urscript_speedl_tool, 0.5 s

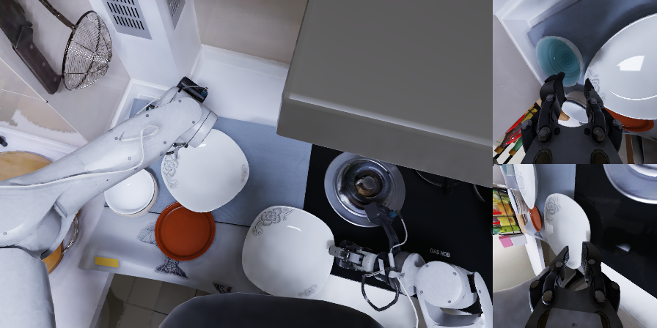R 203 881 89, -64 69 32, 72 69 -4, 23. L -192 863 365, -33 91 24, 80 40 -45, 33. Camera 957, 0 95 32, 100 0 0

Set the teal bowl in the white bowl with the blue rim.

speedl(in_tool([-0.003, 0.016, -0.013, 0.02, -0.01, 0.03]), a=5) # right
rq_move(205) # right
speedl(in_tool([0.009, 0.004, 0.007, 0.02, -0.02, 0.01]), a=5) # left
rq_move(187) # left
